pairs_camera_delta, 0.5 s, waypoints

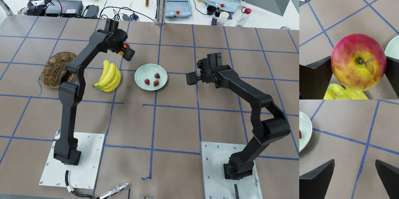R 264 -130 897, -15 -19 97, 97 -20 11, 64. L -146 -282 940, 28 -11 95, 80 57 -17, 63. Camera 853, 1 -47 -88

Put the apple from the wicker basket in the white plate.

R: position x=+0 y=+0 z=+0 grip=+1 | L: position x=+129 y=+111 z=+72 rotation rx=-5.7 ry=+4.3 rz=+17.8 grip=-11
